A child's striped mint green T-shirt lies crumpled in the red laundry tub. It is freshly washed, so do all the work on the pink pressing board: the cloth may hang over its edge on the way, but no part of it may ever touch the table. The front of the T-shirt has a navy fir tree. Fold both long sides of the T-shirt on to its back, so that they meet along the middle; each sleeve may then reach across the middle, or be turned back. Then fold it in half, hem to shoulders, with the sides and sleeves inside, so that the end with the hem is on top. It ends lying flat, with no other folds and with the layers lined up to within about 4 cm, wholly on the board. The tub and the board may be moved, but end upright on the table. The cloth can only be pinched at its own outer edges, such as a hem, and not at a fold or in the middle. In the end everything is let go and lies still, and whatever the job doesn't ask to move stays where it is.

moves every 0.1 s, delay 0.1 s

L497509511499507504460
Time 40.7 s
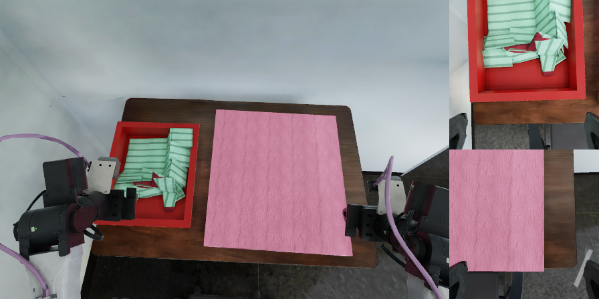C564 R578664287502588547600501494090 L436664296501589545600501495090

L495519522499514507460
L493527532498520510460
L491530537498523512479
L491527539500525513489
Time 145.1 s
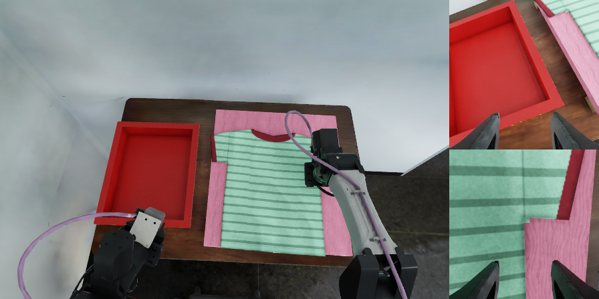C564 R571707324523594525597478491039 L457678283517564575593515466039

R501514495
R501517494
R500518494497500499500
R500518494
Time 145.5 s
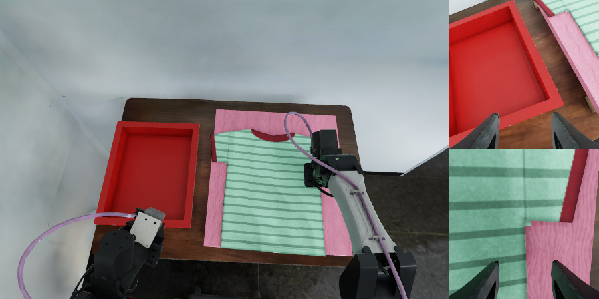C564 R571710324523594525597478491039 L457678283517564575593515466039

R500517495
R500513494
R500513495
R500514495
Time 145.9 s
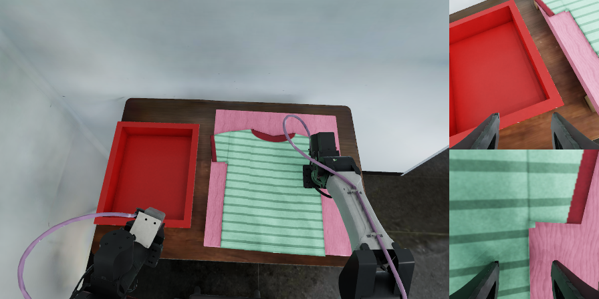C564 R571712324523594525597478491039 L457678283517565574593515466039

R500513494
R500515493
R500500500500500500500
hold
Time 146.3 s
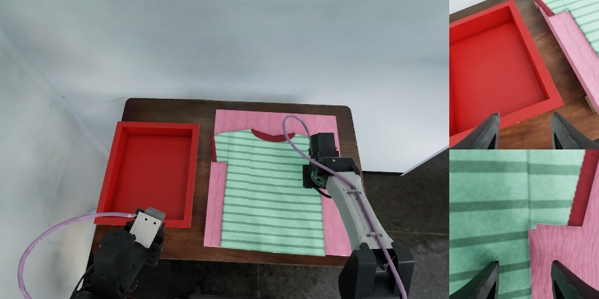C564 R571712324524594525597478491039 L457678283517565574593515466039

R500499499
hold
R500501499500500500461
R500502499500500500461
R500503499500500500483
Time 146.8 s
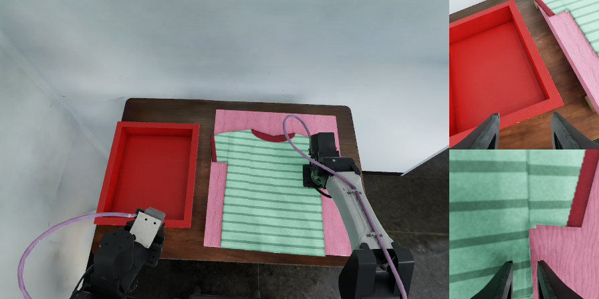C564 R571712325523594526597478491015 L457678283517565574593515466039

R500504499499500500490
R500504498499500500490
R500504498499500500489
R500503498
R500503498
R500503498
R500503498
R500503498
R500503498
R500503498
R500503498
R500502498
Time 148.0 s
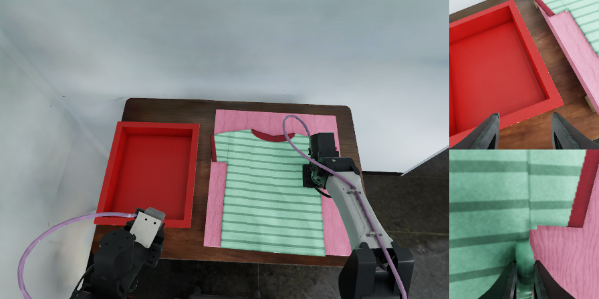C564 R571713325523594526597478491012 L457678283517565574593515466039

R500502498
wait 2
R494479499499500506490
R488457500498499512490
R477438501498499514490
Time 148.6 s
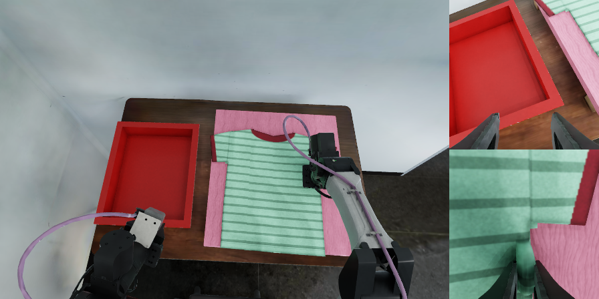C564 R570710325520595524598482491011 L457678283517565574593515466039

R468430501499499513490
R455443494496499506490
R446458488493499500490
R443481486492500490490
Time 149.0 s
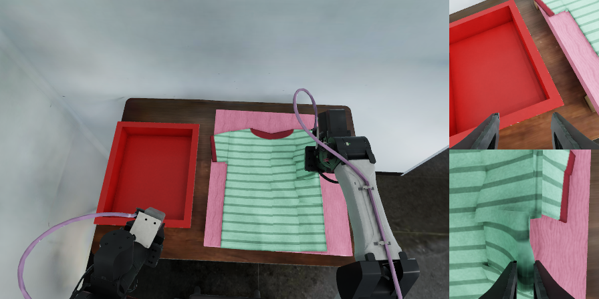C564 R559688330510595529599492492011 L457678283517565574593515466039

R452497486492502481490
R470512488494504475490
R484518492497505474490
R496514495499505477490
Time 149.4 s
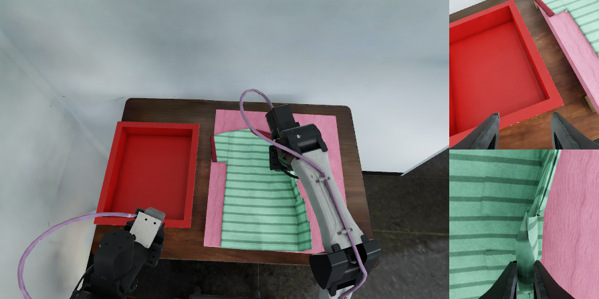C564 R541693328525594522597475496011 L457678283517565574593515466039

R501508498502504481490
R503505500503503484490
R502503501503502486490
R501505500502501488490
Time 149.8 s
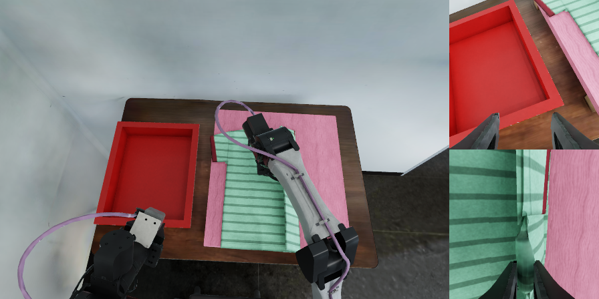C564 R540698328538590521592462493011 L457678283517565574593515466039

R500506499501501489490
R500505499501500490490
R501503500501500490490
R501503499501500491490
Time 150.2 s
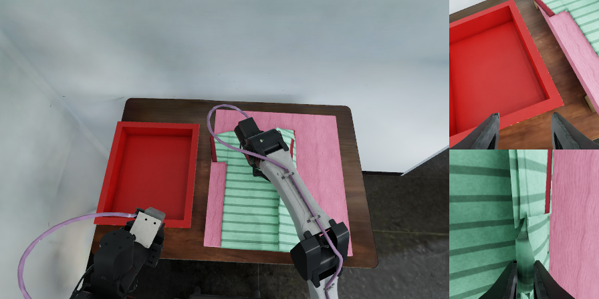C564 R539701328544588521590457493011 L457678283517565574593515466039

R501504499500500491490
R501501499501500492490
R502498499501500493490
R502497498500499495490
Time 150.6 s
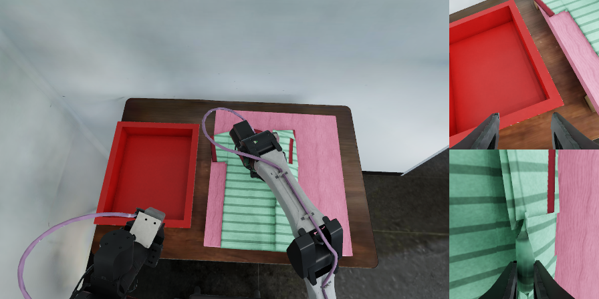C564 R538703328547586521588453492011 L457678283517565574593515466039

R503496498500499495490
R503496498500499495490
R503496498500499495490
R502497498500499496490
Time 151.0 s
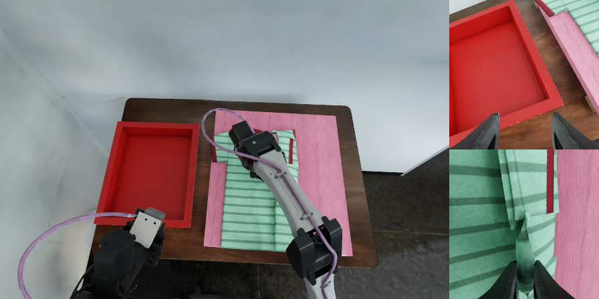C564 R538703328549585521587452492011 L457678283517565574593515466039

R502497499500500497490
R502497500
R502498500
R500497501
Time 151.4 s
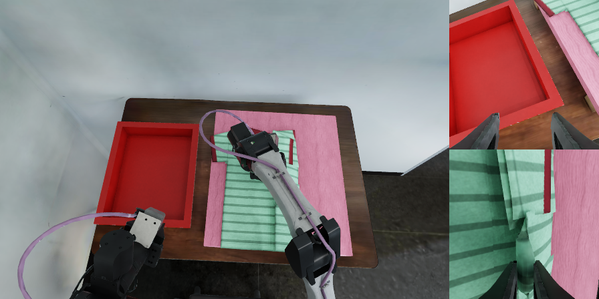C564 R539703327551583520586449493011 L457678283517565574593515466039

R500497501
R499498501
hold
hold
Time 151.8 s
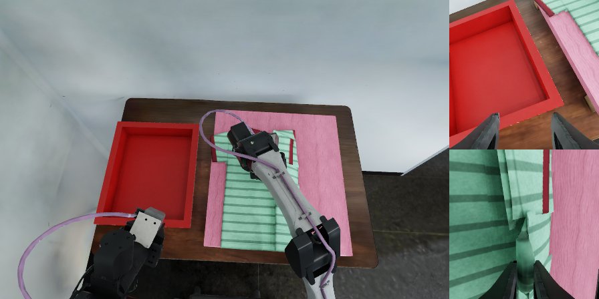C564 R539703327551583521586449493011 L457678283517565574593515466039

hold
hold
hold
R499499501500500501530
R499499501500499501530
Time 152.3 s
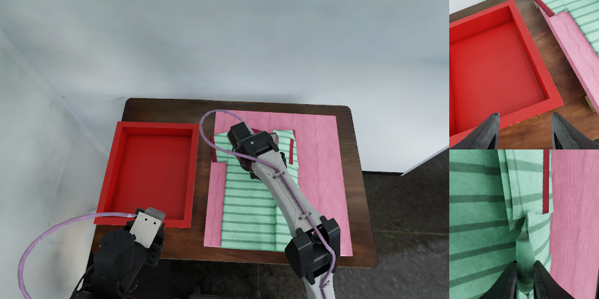C564 R539702328551583521586449492017 L457678283517565574593515466039

R500500500500499500523
hold
hold
hold
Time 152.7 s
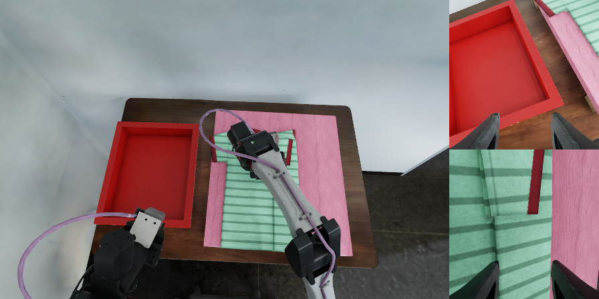C564 R539702328551583521586449492039 L457678283517565574593515466039

hold
hold
hold
R500498500
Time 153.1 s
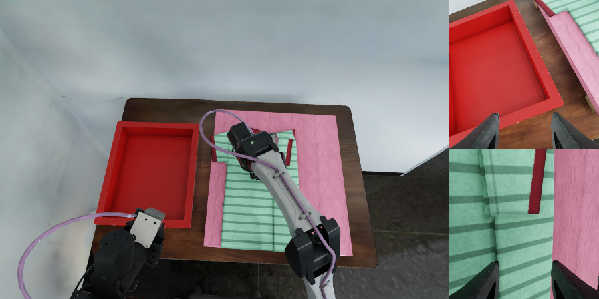C564 R539703328551583521586449493040 L457678283517565574593515466039

R487483497504498505500
R474468493507496509500
R464467493508497516500
R460469495508498522500
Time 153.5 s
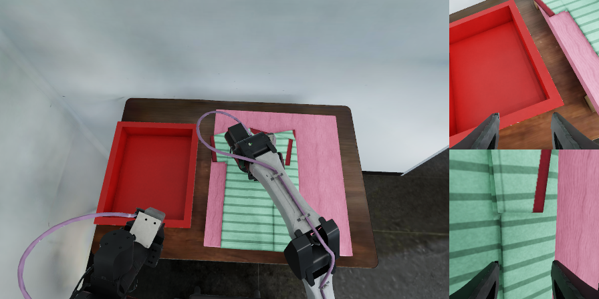C564 R534700327548584525588452495040 L457678283517565574593515466039

R464479498506501526500
R465490501504503528500
R464497504503504529500
R463499505502503530500
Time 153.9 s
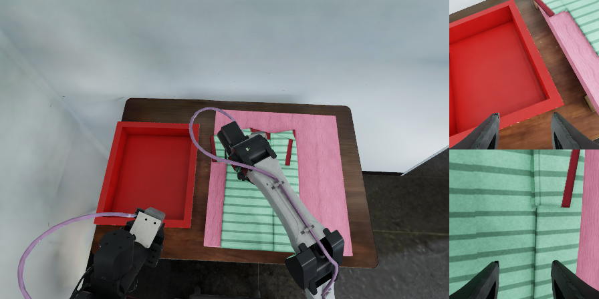C564 R523696326529591529596472494040 L457678283517565574593515466039

R463500505502503530500
R463498505502502531500
R461498507503502531500
R459497508504501531500
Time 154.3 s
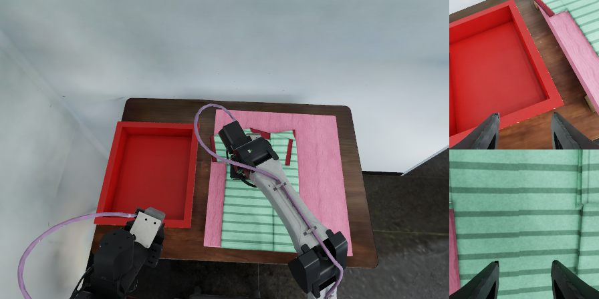C564 R514700326508596528600494493040 L457678283517565574593515466039

R467495508504501525500
R471497509504501520500
R476498509504501515500
R479500508503501513500
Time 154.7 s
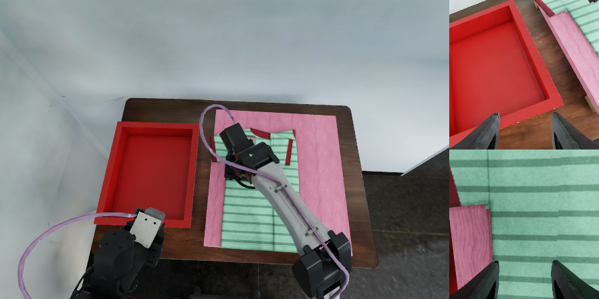C564 R507703327493595529599510493040 L457678283517565574593515466039

R481500506503501511500
R482499506503501510500
R484499505502501509500
R485498505502501508500
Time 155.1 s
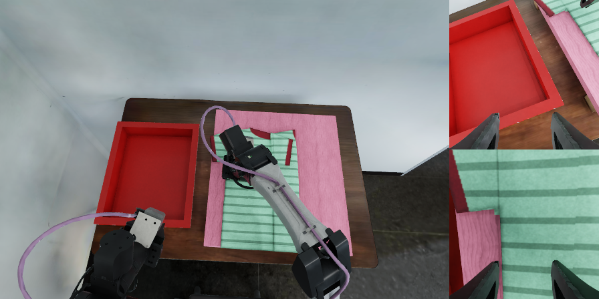C564 R505705328489595530599514492040 L457678283517565574593515466039

R485499504502501508500
R484502503501501507500
R485502502501500507500
R487499502501500506500
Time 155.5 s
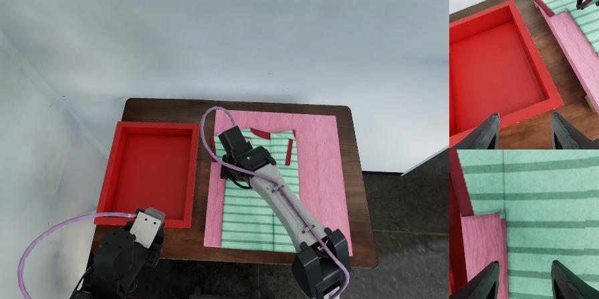C564 R503706329486594531598517492040 L457678283517565574593515466039

R489499502501500506500
R491498502500500505500
R491498502500500505500
R491497501500500505500
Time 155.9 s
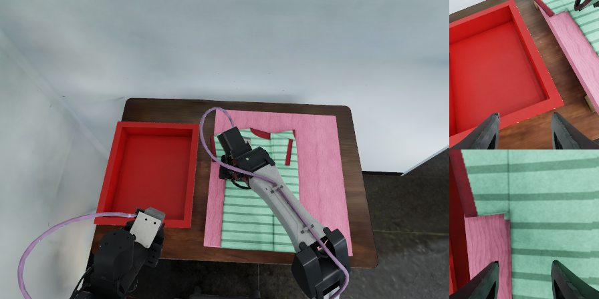C564 R502706329485594531598518492040 L457678283517565574593515466039

R492497502501500504500
R494497502501500503500
R496498501
R498499501
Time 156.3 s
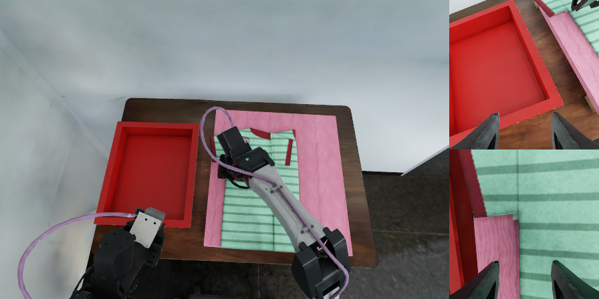C564 R500706330482593532597522492040 L457678283517565574593515466039

R500499501
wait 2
R498501500
R495502499
R494503499
R496506499
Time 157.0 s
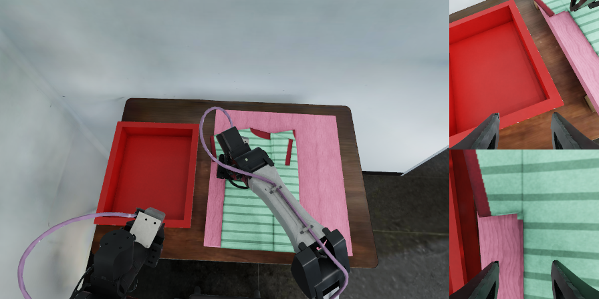C564 R499706329481593532597522492040 L457678283517565574593515466039

R499509500
R501510501
R503513500
R503514500
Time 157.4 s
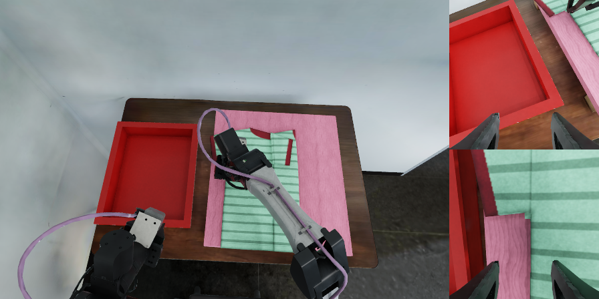C564 R498706329480592533597523493040 L457678283517565574593515466039

R503513499
R503514499
R503515500
R503514499
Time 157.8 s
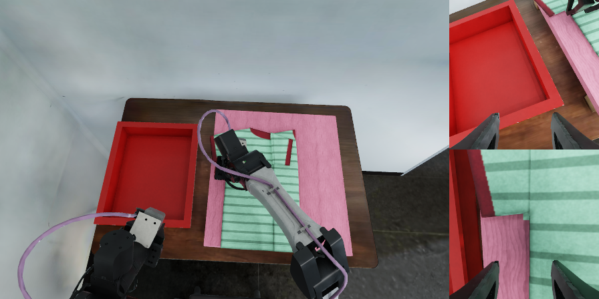C564 R498708329480593533597523493040 L457678283517565574593515466039

R503514500
R503515500
R503514499
R503516499
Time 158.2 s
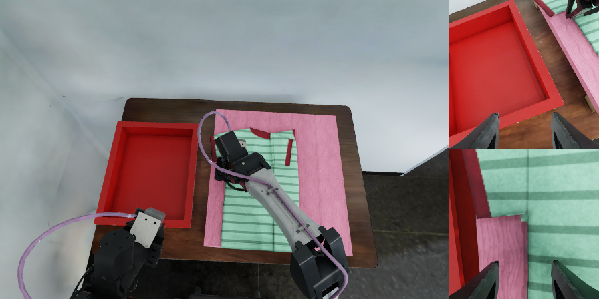C564 R498710329480592533597523493040 L457678283517565574593515466039

R503516499
R503515499
R503517499
R500500500500500500500
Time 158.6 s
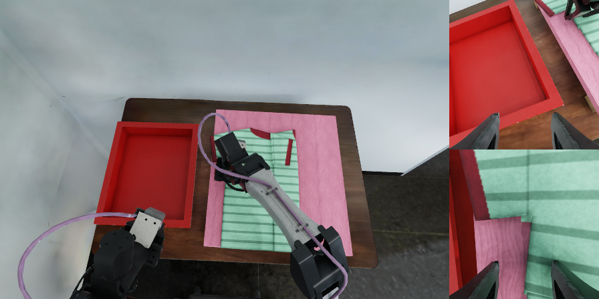C564 R497711330480592534597524493040 L457678283517565574593515466039

R500500500
hold
hold
R500501499500500500461
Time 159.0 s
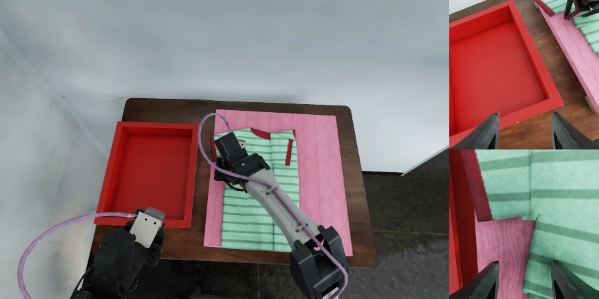C564 R497711330480592534597524493040 L457678283517565574593515466039

R500501499500500500461
R500502499500500500483
R501502499500500500490
R501502500500500500490
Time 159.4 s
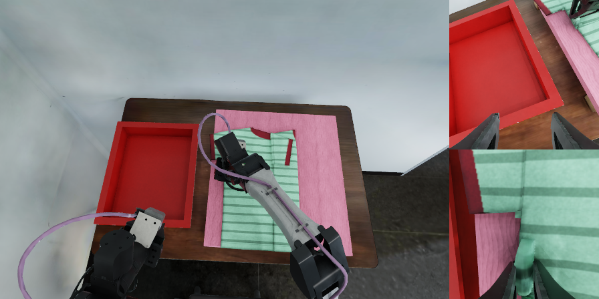C564 R497711330480592534597524493012 L457678283517565574593515466039

R500502499500500500490
hold
hold
hold
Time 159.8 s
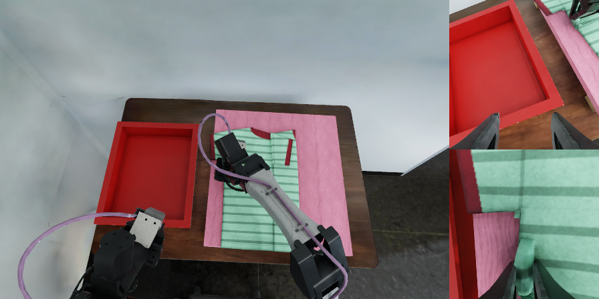C564 R497712330480592534597524493012 L457678283517565574593515466039

hold
R506479499498500492490
R512458498497501485490
R524441499497501482490
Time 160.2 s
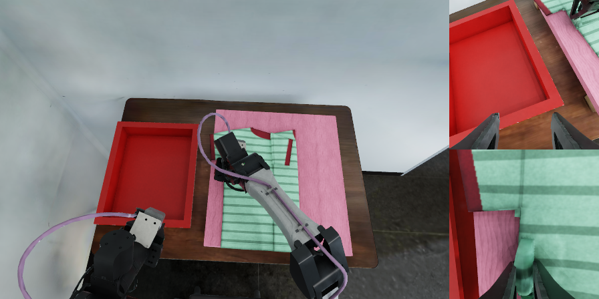C564 R497705331482592534597522493012 L457678283517565574593515466039

R537444494496501481490
R558464486492501485490
R568477484490500490490
R572496487491500500490
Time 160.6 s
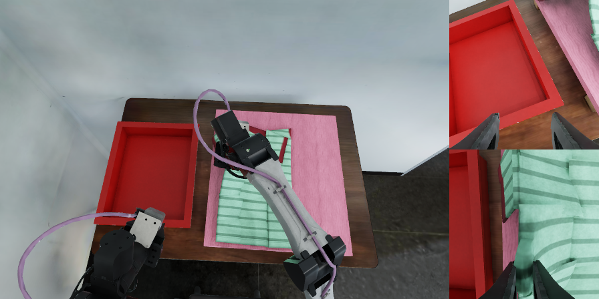C564 R502687331488592536598516493012 L457678283517565574593515466039

R565497489495499511490
R538492491500497512490
R518496500506496517490
R508506506507495519490
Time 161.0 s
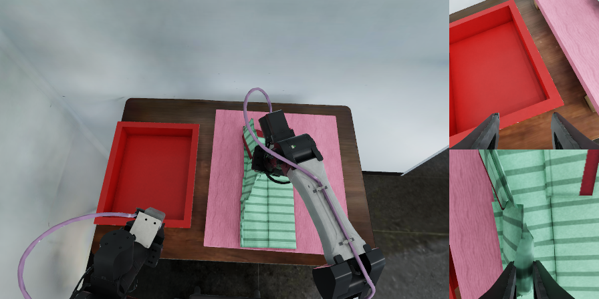C564 R524689327485595528597519485011 L457678283517565574593515466039

R507513503504495518490
R509509509505496516490
R505503510507497514490
R502501507508496512490
